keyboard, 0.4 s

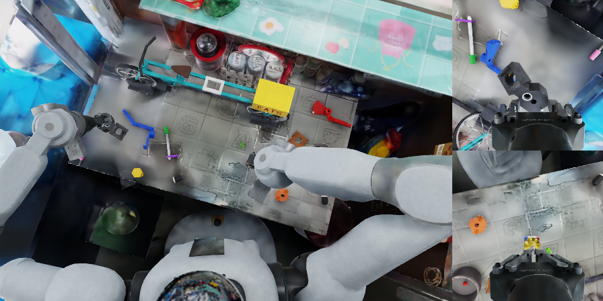R 95 1056 143, -8 98 16, -87 -15 47, 8. L -388 1085 288, 9 95 30, -96 17 -24, 51. Camera 1182, 0 98 18, 100 0 0

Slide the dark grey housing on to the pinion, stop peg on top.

R> d1 i3 q43 l7 x8 L> d48 r15 s5 i1 e6 j1 x14
